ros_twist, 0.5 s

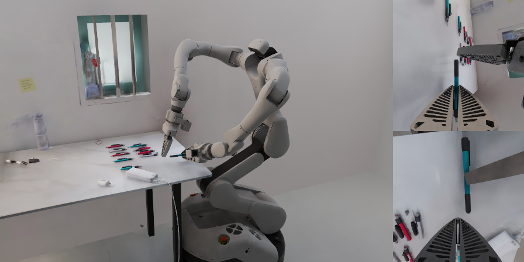R 541 14 56, 30 -1 -95, 2 100 0, 4. L 441 45 49, 31 -86 -39, -2 -42 91, 8. Camera 975 1682 810, -32 -88 -34, -94 35 0

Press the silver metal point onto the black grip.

right_twist: {linear: {x: -0.013, y: 0.028, z: 0.002}, angular: {x: -0.01, y: -0.05, z: 0.11}}
right_gripper: {position: 0.000}
left_twist: {linear: {x: 0.000, y: 0.000, z: 0.000}, angular: {x: 0.00, y: 0.00, z: 0.00}}
left_gripper: {position: 0.000}
